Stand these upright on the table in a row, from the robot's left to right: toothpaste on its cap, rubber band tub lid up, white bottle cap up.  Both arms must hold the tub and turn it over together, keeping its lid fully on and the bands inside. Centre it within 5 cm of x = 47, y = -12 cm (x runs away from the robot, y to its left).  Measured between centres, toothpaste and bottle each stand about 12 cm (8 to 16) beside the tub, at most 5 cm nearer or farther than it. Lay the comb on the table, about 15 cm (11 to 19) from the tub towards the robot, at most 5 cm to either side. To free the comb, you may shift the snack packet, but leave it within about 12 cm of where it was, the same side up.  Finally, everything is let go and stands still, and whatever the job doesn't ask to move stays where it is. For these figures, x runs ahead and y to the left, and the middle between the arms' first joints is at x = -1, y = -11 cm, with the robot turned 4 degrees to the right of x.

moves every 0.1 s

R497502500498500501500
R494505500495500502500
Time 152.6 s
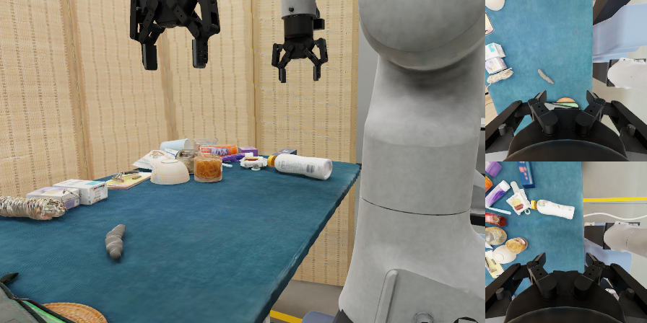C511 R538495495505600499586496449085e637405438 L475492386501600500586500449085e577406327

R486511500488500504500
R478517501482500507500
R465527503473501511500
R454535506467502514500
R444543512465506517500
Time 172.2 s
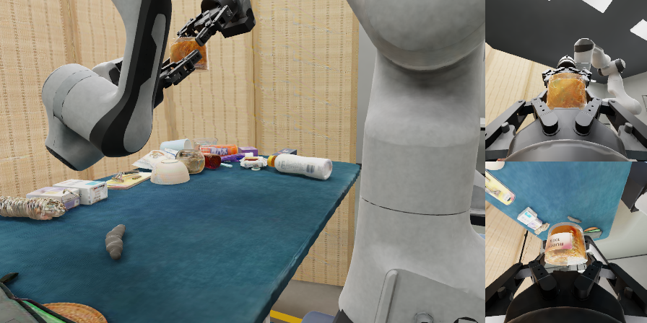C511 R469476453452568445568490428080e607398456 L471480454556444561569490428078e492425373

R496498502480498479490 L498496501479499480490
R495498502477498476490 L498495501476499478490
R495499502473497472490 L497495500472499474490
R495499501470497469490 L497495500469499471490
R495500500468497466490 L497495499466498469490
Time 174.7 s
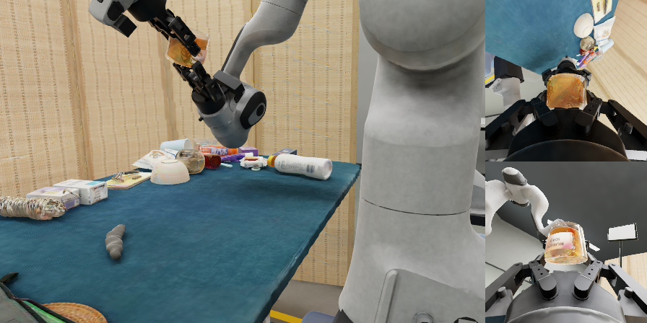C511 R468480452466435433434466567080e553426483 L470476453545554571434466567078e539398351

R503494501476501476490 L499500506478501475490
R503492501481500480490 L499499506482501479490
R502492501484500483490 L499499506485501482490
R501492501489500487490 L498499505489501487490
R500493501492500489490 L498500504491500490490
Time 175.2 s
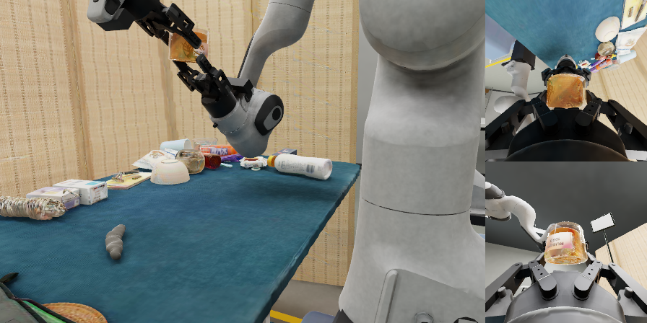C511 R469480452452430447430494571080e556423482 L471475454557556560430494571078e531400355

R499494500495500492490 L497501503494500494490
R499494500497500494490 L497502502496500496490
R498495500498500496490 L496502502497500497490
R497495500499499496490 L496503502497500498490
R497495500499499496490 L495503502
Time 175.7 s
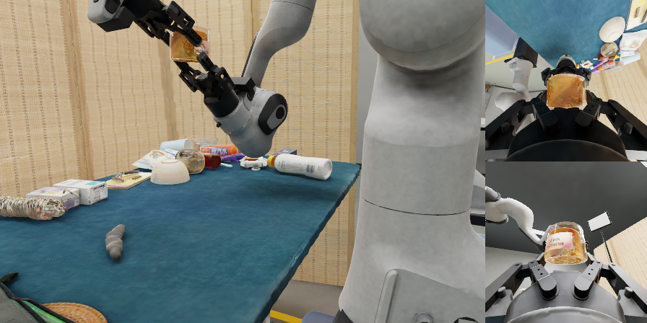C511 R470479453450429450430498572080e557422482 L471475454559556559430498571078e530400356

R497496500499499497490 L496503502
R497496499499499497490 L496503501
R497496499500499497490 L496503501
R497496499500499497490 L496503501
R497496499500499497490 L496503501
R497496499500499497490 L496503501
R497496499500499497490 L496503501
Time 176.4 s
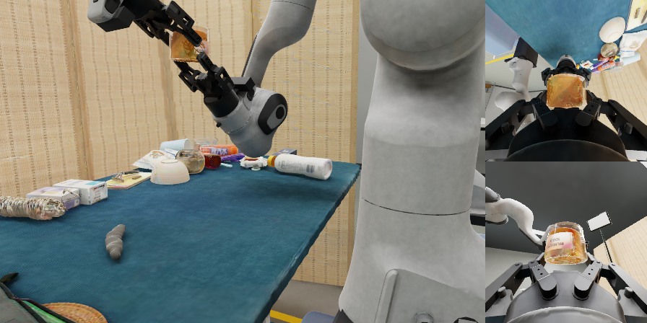C511 R470479453450430450430499572080e557422482 L471475454559556559430499571078e529400356

R498496498 L496503500
R499496498 L498503500
R500496498 L499503500
R501496498 L500504499
R502496498 L500504499
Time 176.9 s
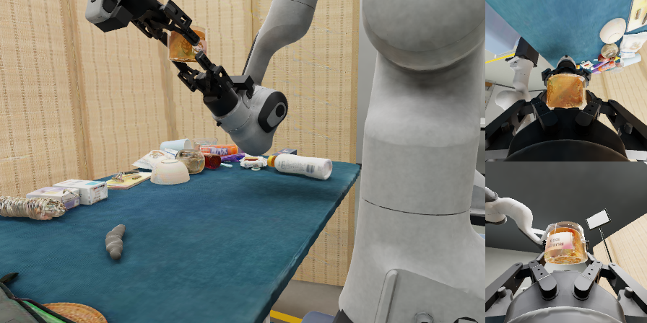C511 R469479453448431449430500572080e558421482 L470474454560556558430501571078e528401357

R502496498 L501504499
R502496498 L501504499
R501496498 L500504499
R501496498 L500504499
R501496498 L500504499
R501496498 L500504500
R502496498499500501514 L501504500
R502496498499500501505 L501504500
R502496498499500501505 L501504500
R502498499 L500503500
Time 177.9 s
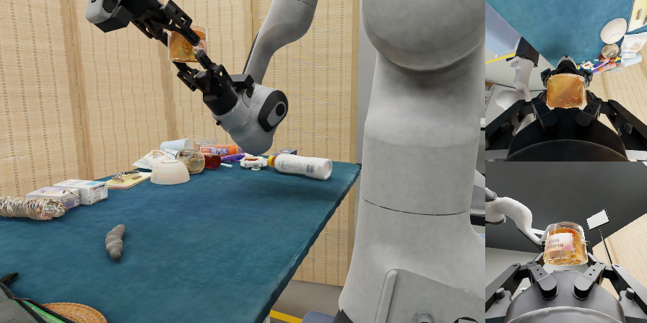C511 R468478453448431450431500572085e559421482 L470475454560556557430501572078e528401357

R503499499 L500503499
R503500500 L499503499
R503502502 L498501499
R503503502 L498500499
R503503502 L498500499
R503503502 L498500499
R507503506 L498500499
R510503509 L498500499
R521503520 L497500499
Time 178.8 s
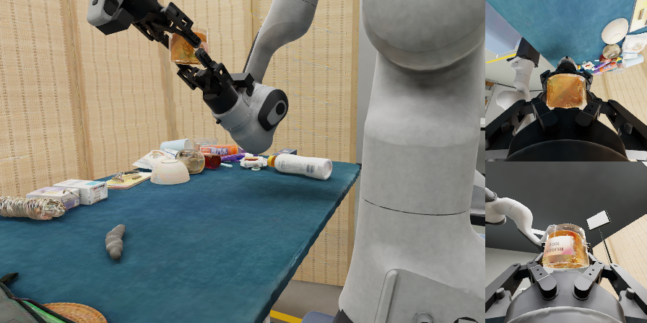C511 R469478453448431450431500572085e559420482 L471476455560556557431502572078e528401357

R532502530 L498499499
R538509542506497500500 L498498499
R540516550512495499500 L499498499
R531528554523492500500 L500503498
R521537554531490501500 L501507498
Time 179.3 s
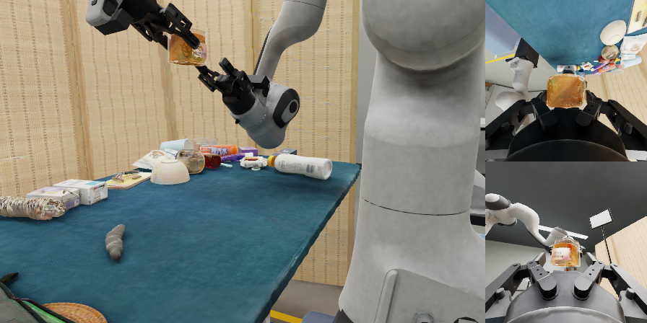C511 R481482467450438440427493568085e564419487 L470476455559557557430501571077e527401358

R512548554539487503500 L501521498
R506557553545485504500 L502533499
R505564555547482505489 L503551500
R505570558547481506489 L504563501
R507572562546479507490 L505572502
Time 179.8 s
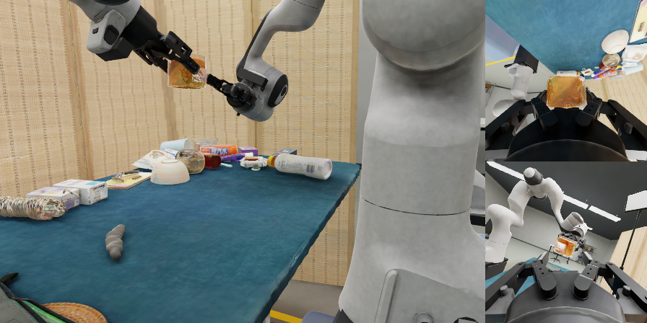C511 R486496487463478410418461542074e565422493 L470492453559558557430502571077e523403360

R509574566546477508500 L505575504503501499490
R511573570545475508495 L505575505503501499490
R512571573545473507500 L504574506503500499490
R512568576544471507495 L503573506503500500490
R512565578543469506500 L503573506503500500490
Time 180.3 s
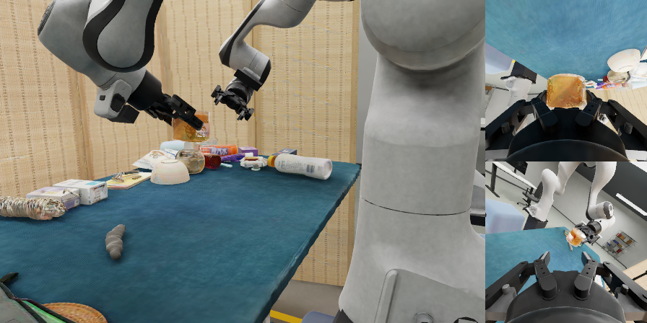C511 R491515511488529405418444493067e561429498 L471521453559558556430502572077e512409367

R511561580542467505495 L503573506503500500490
R511558582541466505500 L503574507503500500490
R510554584540464503500 L502569507503500500490
R510550585539463502500 L500564508503500500490
R509544586537461500495 L498549510503500500490
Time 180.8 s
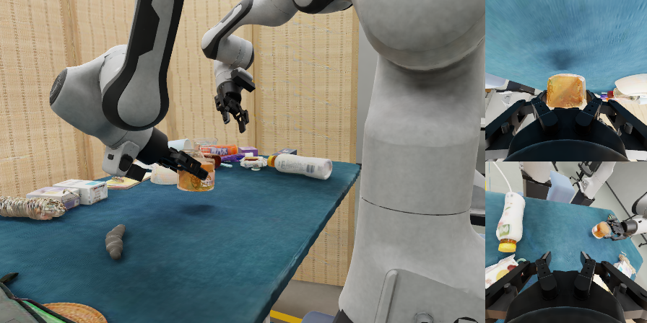C511 R495529539516572433434457438062e555436498 L473548452559557556430502572077e500419375

R508540587536460499495 L496537511503500500490
R507534587535459497495 L495525511503500500490
R506530587535459495500 L494518510
R505524583533459493500 L495512509
R503519579531460491500 L496509509
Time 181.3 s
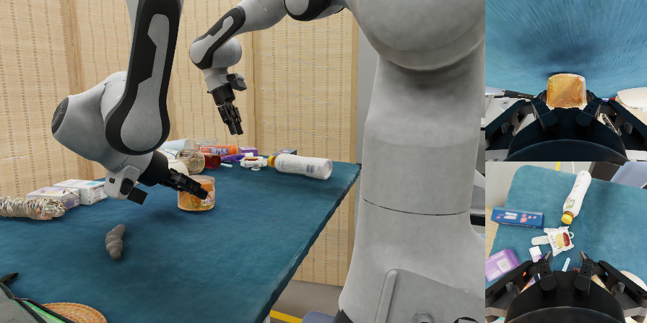C511 R496537568535592482470493405056e549440494 L473557453560557556431502572078e495425378

R503515567525464490500 L497506508
R504512556521468490500 L497506507
R505510542515476491500 L498506506
R505508531511481492500 L498506506
R506507521507487493500 L498506506502499500514
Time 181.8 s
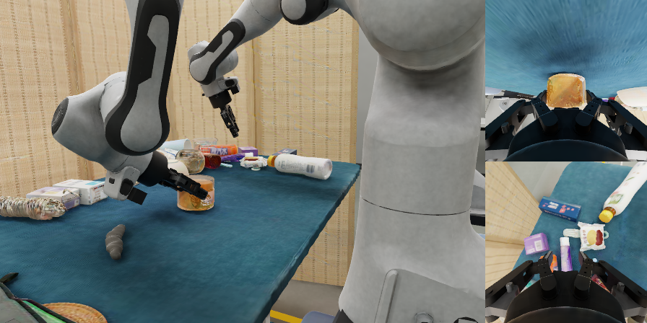C511 R496539584541590513497516401056e546442491 L473557453560557557431502572078e494426378

R506506515505490494500 L498506506502499500508
R506506511504493494500 L498505506502500500508
R506506509503494494500 L498504506
R505506508503494494500 L497503506
R505506508502494494500 L498502505
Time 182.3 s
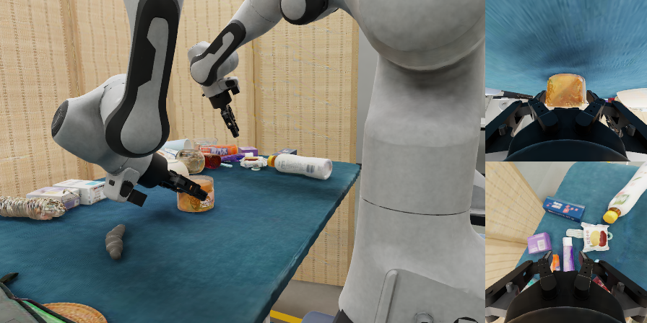C511 R496539585541590516500517401056e545442491 L473558453560556557430502572085e494426378

R505506508502494494500 L498502505
R505506508502494494500 L499502505
R506506508502494494500 L499502505
R506506508503494494500 L499502505
R504506507502496495500 L499502505
R503505506502496496500 L499502505
R502505506502496497500 L498502505
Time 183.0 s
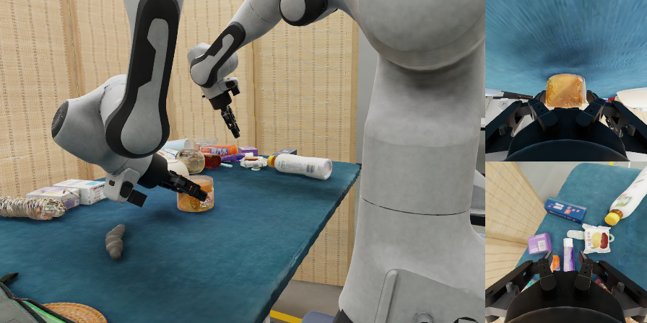C511 R496539586542589517502518402056e545442490 L472558454560556557431501572085e494427378

R502504506502496497500 L499501504
R503504506502497497500 L499500502
R503504506502497497500
R503504506502497497500
R503504505502497497500
R503504505502497497500
R503505505502497497500
R503505505502497497500
R503505505502497497500
R503504505502497497500
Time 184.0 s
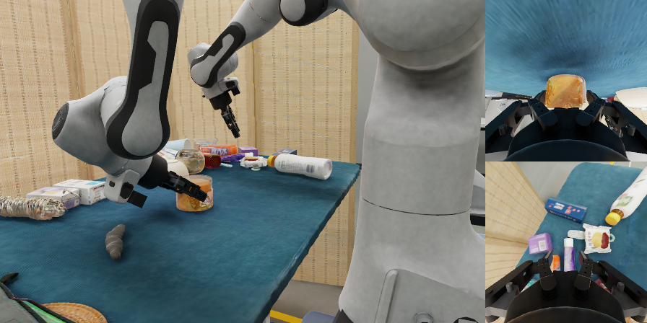C511 R496539586542589517502518402056e545442490 L472559455560556558430500572085e493427379

R507508505502497495500
R510512503502498493500
R519521502503500489500
R527529502504501486500
R529534501504502486500
